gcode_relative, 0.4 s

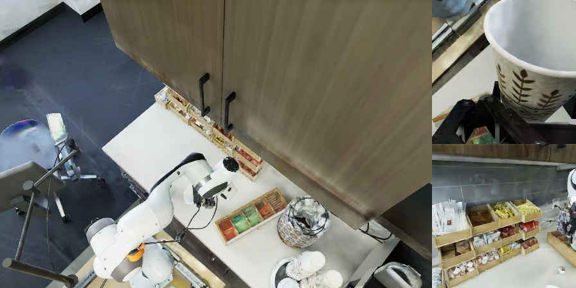R 336 -17 233, -25 20 -95, 70 71 -3, 68. Camera -15 -375 1722, 35 29 -89, 64 -77 0

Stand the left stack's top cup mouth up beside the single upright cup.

G91 G1 X-14.7 Y63.1 Z-87.1 A15.7 B15.2 C9.6 S68.2
